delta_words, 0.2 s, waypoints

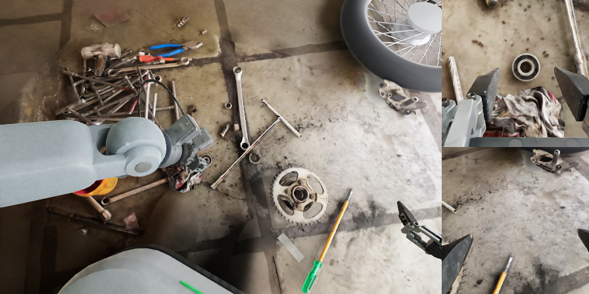R 439 489 20, 14 59 80, 98 1 -18, 101. L -56 626 173, 30 93 20, 55 0 -83, 55. Camera 704, 0 95 30, 100 0 0

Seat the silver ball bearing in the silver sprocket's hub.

L right 1 down 10 near 2 tipleft 1 close 1
